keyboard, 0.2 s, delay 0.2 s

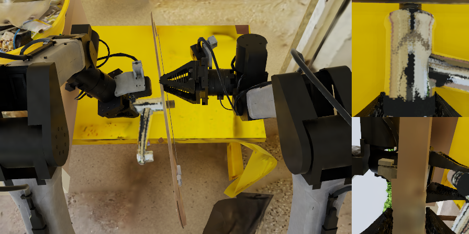R -27 582 407, -100 7 4, 8 99 13, 33. L -112 685 409, 51 86 4, 10 -1 -99, 42. Camera 709, -1 87 49, 100 1 0

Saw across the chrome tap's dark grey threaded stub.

R> d4 f5 s28 k1 x33 L> x42
